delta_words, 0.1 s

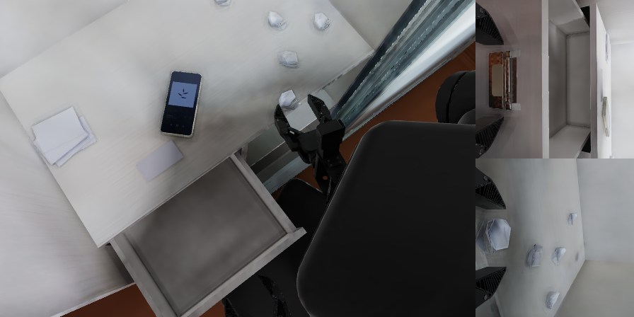R 138 762 317, -30 35 89, 95 -1 32, 74. L 8 876 -108, -56 33 76, 80 0 59, 90. Camera 949, 0 97 23, 100 0 0

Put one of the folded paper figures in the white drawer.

R left 7 down 2 away 4 tipaway 0 close 1 L right 0 open 1
